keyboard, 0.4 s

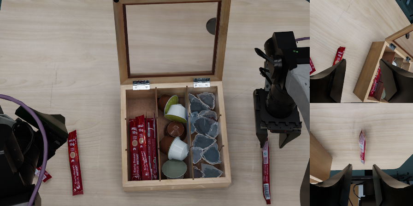R 251 985 248, 1 98 -18, 100 -2 -4, 36. L -208 877 247, -3 58 82, 73 -54 42, 60. Camera 1058, 0 95 32, 100 0 0

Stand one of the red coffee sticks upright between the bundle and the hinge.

R> f1 s1
